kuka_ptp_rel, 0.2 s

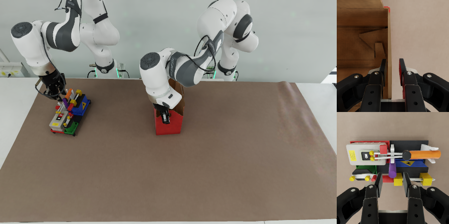R joints -11 -20 -4 -138 -1 119 87, 424 -513 163, -1 0 -100, -99 17 1, 39. L joints -40 34 -8 -70 13 96 -141, 544 -17 143, 1 19 -98, 100 9 2, 22. Camera 1059 -56 891, -60 5 -80, 3 100 4

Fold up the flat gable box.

R: GRIP(39.1)
L: PTP_REL {A1 0.06, A2 0.02, A3 -0.12, A4 0.51, A5 0.10, A6 -0.48, A7 0.02}
L: GRIP(22.3)
